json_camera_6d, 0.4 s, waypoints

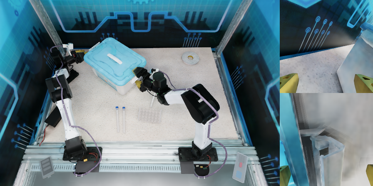R -26 -96 989, -76 -44 48, 15 60 79, 89. L -373 -275 1147, 78 -53 33, 55 33 -77, 65. Camera 953, 0 -50 -87
{"right": {"position": [-0.026, -0.096, 0.989], "rotation": [0.632, -0.672, 0.387, 0.151, 0.596, 0.789], "gripper": 0.089}, "left": {"position": [-0.373, -0.275, 1.147], "rotation": [-0.295, -0.782, -0.549, 0.548, 0.333, -0.768], "gripper": 0.065}}

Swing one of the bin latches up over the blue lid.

{"right": {"position": [-0.029, -0.109, 0.972], "rotation": [0.641, -0.669, 0.376, 0.088, 0.551, 0.830], "gripper": 0.089}, "left": {"position": [-0.327, -0.291, 1.152], "rotation": [-0.240, -0.765, -0.598, 0.505, 0.427, -0.750], "gripper": 0.066}}
